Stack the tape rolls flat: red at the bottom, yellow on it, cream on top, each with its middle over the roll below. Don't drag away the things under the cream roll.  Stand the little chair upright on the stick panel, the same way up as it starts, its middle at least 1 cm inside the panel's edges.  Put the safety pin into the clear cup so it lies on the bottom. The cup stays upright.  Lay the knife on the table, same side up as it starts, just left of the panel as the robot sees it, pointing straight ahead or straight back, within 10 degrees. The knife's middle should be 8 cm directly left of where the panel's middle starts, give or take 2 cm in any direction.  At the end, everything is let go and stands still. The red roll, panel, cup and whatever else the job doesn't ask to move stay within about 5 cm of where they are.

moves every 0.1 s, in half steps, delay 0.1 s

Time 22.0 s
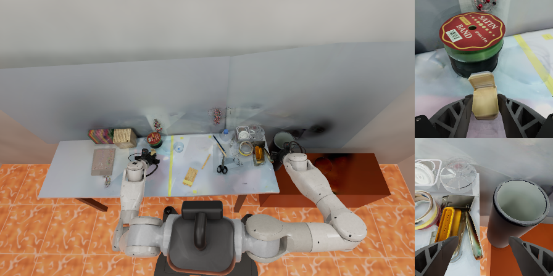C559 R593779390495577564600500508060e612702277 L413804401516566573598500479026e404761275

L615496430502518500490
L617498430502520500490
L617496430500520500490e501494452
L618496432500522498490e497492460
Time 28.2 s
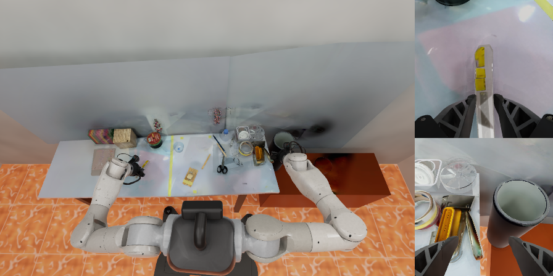C559 R593779390495577564600500508060e612702277 L400806377519591537589500454021e377734277

L632496477502470500490
L634500469499462502490
L655504460496456501490
L674504453494448501490e589608520
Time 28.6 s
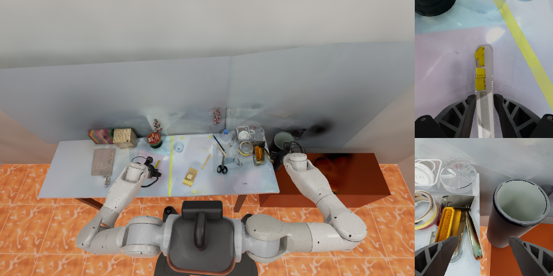C559 R593779390495577564600500508060e612702277 L418805375512589543596500472021e382741276

L679506448494450501490e605616529
L681508448494452501490e617612536
L641516453492464500490e586576533
L594524464492480500490e548538530
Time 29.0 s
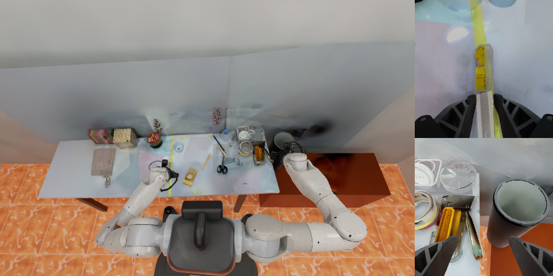C559 R593779390495577564600500508060e612702277 L442808370501590543600500498021e392752279

L536520488
L496518501
L498510500500500500514
L498504499500500500514e479480517
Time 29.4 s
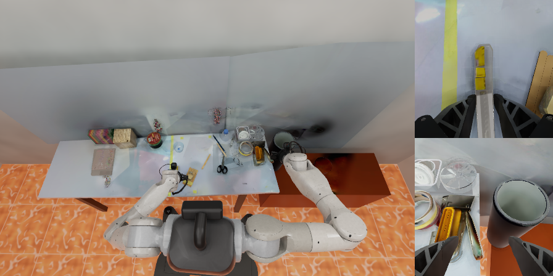C559 R593779390495577564600500508060e612702277 L447811368501591542600500499023e396755283

L498502499500500502511e479480517
L499498502
hold
hold
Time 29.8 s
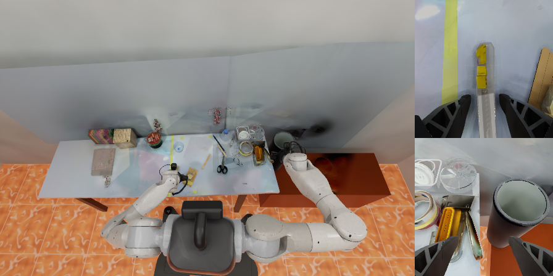C559 R593779390495577564600500508060e612702277 L447811368500591542600500499034e394754284

hold
hold
L500478500
L502454501
L545434500502520500500
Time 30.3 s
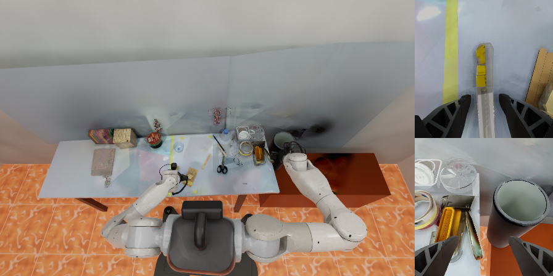C559 R593779390495577564600500508060e612702277 L447807367500591542600501499034e394753287

L585426495502542500500e495480557
L621438490501556498500e505480573
L627450491502562500500
L640464484500566500494
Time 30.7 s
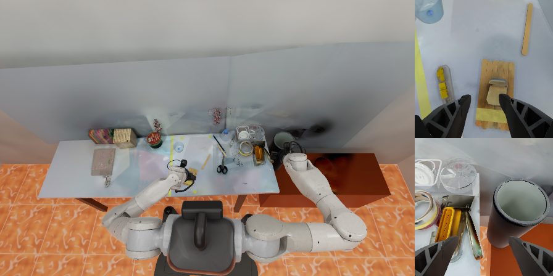C559 R593779390495577564600500508060e612702277 L469795365516591538592500462034e396749299

L637468487502564500494
L637484487500564500494
L633494490502566501500e537398635
L629510491503566503500e563402621
